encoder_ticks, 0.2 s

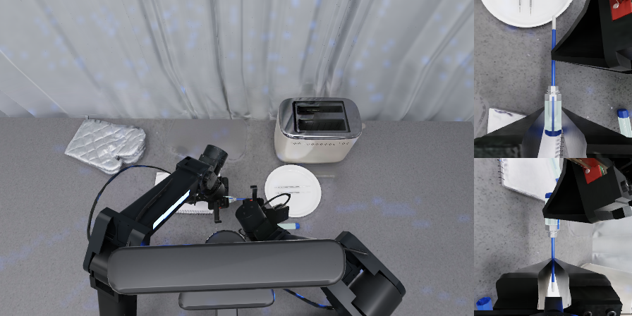R joints 38 102 37 23 22 118, 357 -56 101, 75 12 -65, 66 -7 75, 3. L joints -29 120 86 -44 12 -118, 366 10 104, 4 -27 -96, -100 1 -5, 18. Camera 70 -19 929, 47 -1 -89, -6 -100 -2
2476,3212,2473,2311,2297,3394,3,1723,3418,3027,1548,2180,701,18

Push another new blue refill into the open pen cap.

2476,3212,2473,2311,2295,3394,32,1725,3415,3022,1554,2182,701,0
